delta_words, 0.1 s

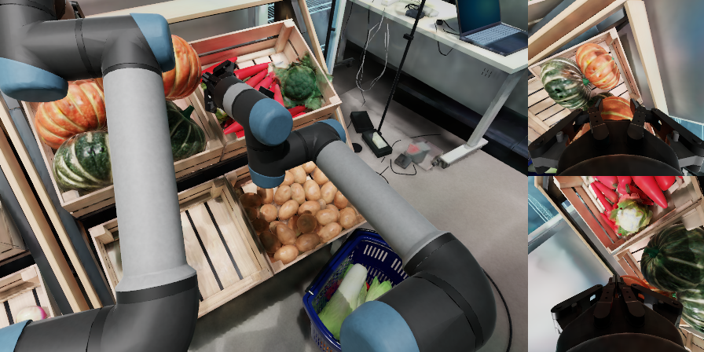R -134 404 707, -53 16 83, -45 78 -43, 1. L -373 313 639, -20 74 65, 4 -65 76, 55. Camera 1459, 0 73 69, 100 0 0

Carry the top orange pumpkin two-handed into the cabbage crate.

R up 7 near 23 ccw 1 close 1 L right 9 down 5 near 14 tipright 1 close 1
